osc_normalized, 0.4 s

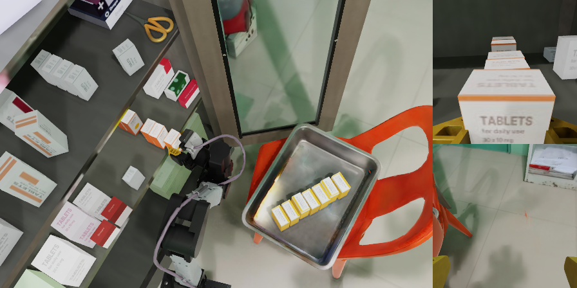R 279 -503 320, 84 1 -55, 2 -100 1, 94. L 396 365 182, 31 95 -3, 95 -32 -3, 40. Camera -3 -1 1289, 35 20 -92, 23 -96 -12

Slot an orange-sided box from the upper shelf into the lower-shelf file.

[0.000, 0.000, 0.000, 0.000, 0.000, 0.000, -1.00, 0.094, 0.147, -0.055, 0.006, 0.016, 0.036, 0.27]
